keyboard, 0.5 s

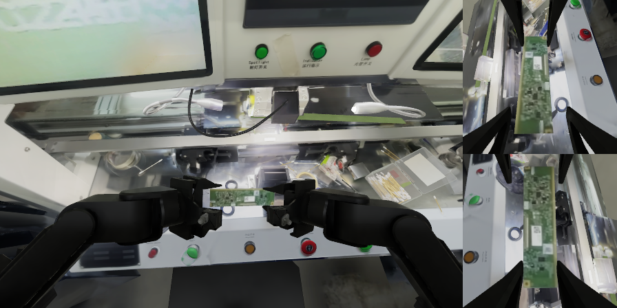R 82 440 142, -66 63 40, 4 -51 86, 37. L -33 427 133, 69 64 34, -3 49 -87, 61. Base. Camera 642, 0 87 50, 100 0 0

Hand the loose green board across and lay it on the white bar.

R> d1 x11 L> d1 f2 w6 x34
